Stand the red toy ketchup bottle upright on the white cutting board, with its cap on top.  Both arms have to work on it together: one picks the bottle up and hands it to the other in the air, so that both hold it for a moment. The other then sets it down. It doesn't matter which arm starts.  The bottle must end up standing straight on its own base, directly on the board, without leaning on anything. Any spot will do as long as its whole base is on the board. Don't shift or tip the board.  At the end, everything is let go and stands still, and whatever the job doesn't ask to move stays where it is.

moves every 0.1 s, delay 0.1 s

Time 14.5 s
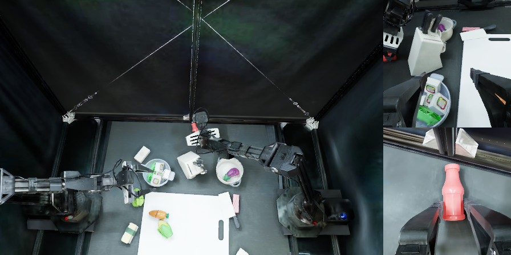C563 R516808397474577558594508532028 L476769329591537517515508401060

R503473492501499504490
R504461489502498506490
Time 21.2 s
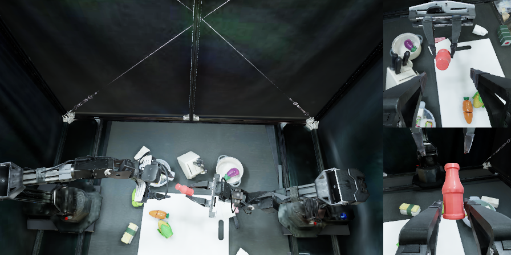C563 R506755315401504516516500599028 L493743315581558487485499401060

R498500498 L500497501
R498500498 L500497501
R498500498 L500497501
R498499498 L500497501
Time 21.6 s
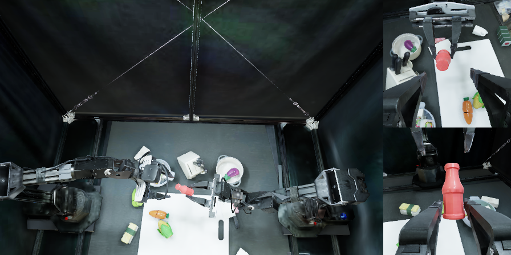C563 R505755315401504516516500599028 L494743315581558487485499401060

R499499499 L500497501
L500497501
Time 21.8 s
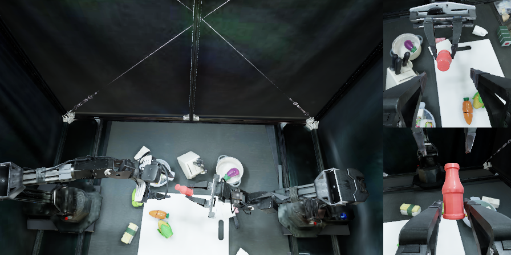C563 R505755315401504515515500599028 L494743315581558487485499401060

L500497501
L499498501
L499498501
L500497501
L505502502500500500500
L509508503499501501500
L512511503
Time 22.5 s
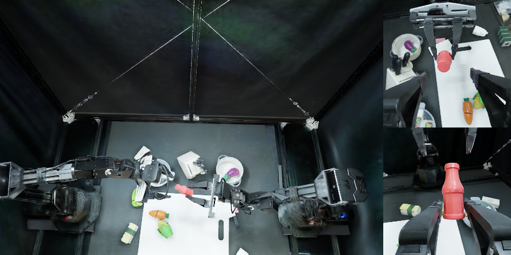C563 R505755315401504515515500599028 L494743315581558487484499401060

L512511502
L511508501
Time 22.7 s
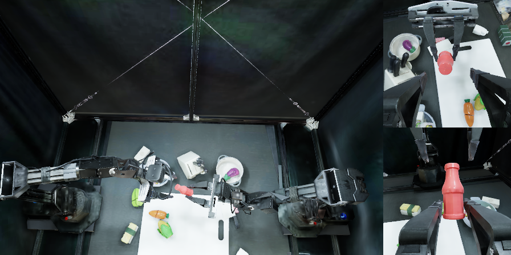C563 R505755315401504515515500599028 L497746316580558486484498401060

L509506500
L508504499499501499500
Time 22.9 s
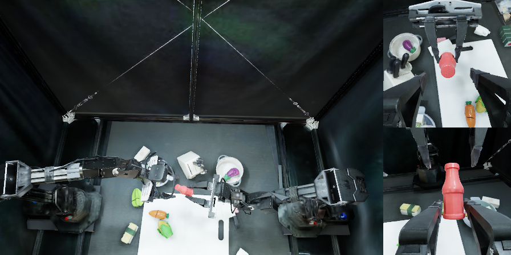C563 R505755315401504515515500599028 L498747316580558486485498401060

L506503499
L506504498
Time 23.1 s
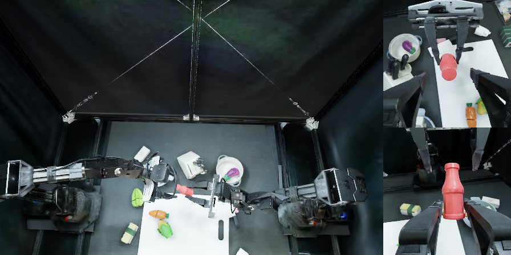C563 R505755315401504515515500599028 L500748316580558485483498401060

L506504499
L506503499
